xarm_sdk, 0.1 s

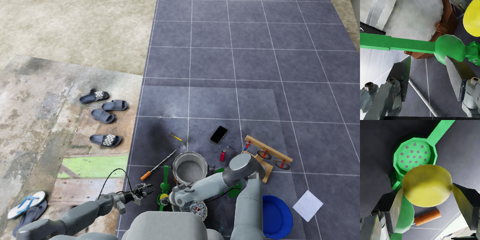R 263 90 109, 10 41 -90, -56 77 29, 57. L 317 158 159, 43 -81 -41, -64 6 -77, 41. Camera 73 -28 1434, 49 3 -87, 4 -100 -1
right.set_servo_cartesian([263.1, 90.2, 109.1, 162.2, 18.3, -149.8])
right.set_gripper_position(482)
left.set_servo_cartesian([317.1, 158.1, 159.4, -118.2, -29.2, -137.5])
left.set_gripper_position(342)

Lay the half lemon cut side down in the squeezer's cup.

right.set_servo_cartesian([260.0, 95.5, 85.7, 171.4, 22.3, -139.0])
right.set_gripper_position(141)
left.set_servo_cartesian([329.1, 150.1, 167.6, -127.9, -39.3, -128.0])
left.set_gripper_position(338)
